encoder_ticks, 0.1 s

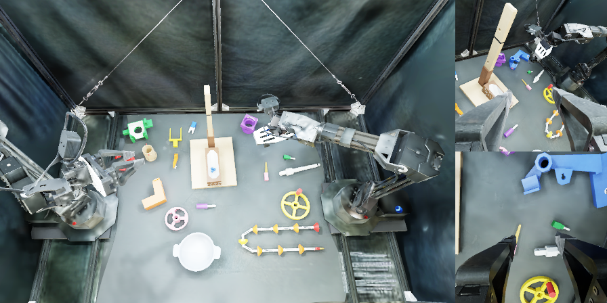R joints -31 -3 21 -14 66 49, 214 -190 147, 25 -2 -97, 27 -96 9, 43. L joints -41 -43 30 70 82 -103, 34 202 405, 56 -78 -29, -62 -62 47, 45. Camera -251 -6 1043, 43 -2 -90, -2 -100 2
1695,2010,2289,1889,2796,2603,43,1581,1563,2387,2845,2977,873,45

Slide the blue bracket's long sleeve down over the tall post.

1658,2096,2215,1869,2833,2691,38,1581,1565,2388,2857,2981,876,45
